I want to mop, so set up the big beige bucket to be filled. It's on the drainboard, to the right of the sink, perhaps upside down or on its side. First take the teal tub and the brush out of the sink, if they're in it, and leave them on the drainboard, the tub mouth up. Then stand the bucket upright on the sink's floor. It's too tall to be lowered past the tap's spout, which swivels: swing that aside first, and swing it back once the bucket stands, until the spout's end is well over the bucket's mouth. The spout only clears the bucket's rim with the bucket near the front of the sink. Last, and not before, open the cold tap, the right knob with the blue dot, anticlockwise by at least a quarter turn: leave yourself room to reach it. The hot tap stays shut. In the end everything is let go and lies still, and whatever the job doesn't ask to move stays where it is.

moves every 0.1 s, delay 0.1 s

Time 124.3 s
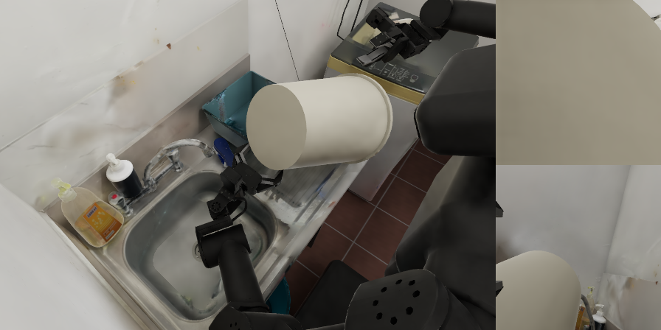C554 R585619426417483447475597507054e672594401 L519660377563478574577512438107e513650263

R539520510486512499500e518511481
R516507504495505499500e507504492
R503500501
hold
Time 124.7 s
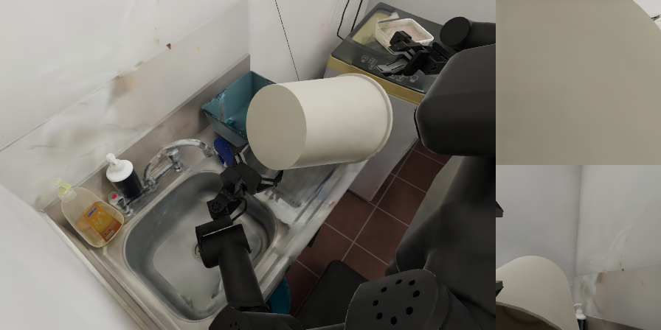C554 R598626430410476463476597494054e679599394 L519660377563478574577512438107e513650263

hold
hold
R499505496497502500500
R499509492495504500500
R500513489495505499500
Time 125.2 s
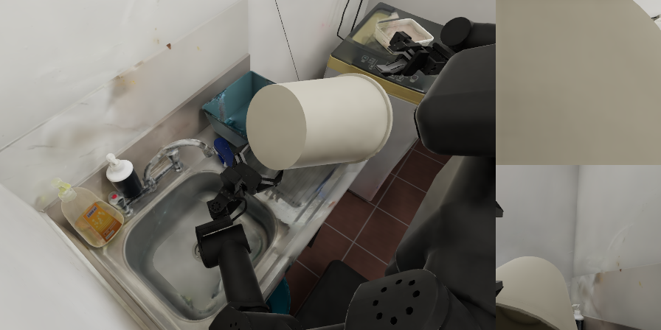C554 R598626429409475466476597492054e679599393 L519660377563478574577512438107e513650263

R499512490495505499500
R499510491495504500500
R499510490495504500500
R499511489495504499500
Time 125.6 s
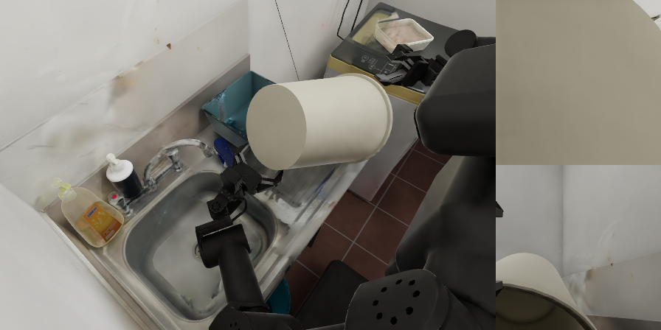C554 R597631426407474474476596487054e683602388 L519660377563478574577512438107e513650263

R499512489494504499500
R499512489494505499500
R499511490495504499500
R495507491496503500500
